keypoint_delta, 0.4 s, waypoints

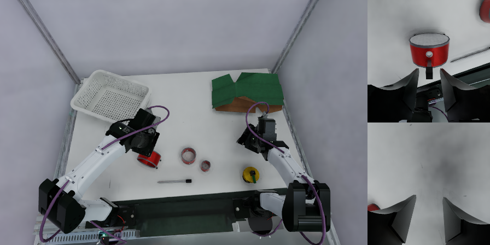R 283 907 386, -11 81 58, 89 34 -31, 52. L -158 816 311, 12 94 31, 93 0 -37, 43. Camera 959, 0 88 48, 100 0 0

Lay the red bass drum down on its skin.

R544507531509442546489459556 L500501500497499503505499499
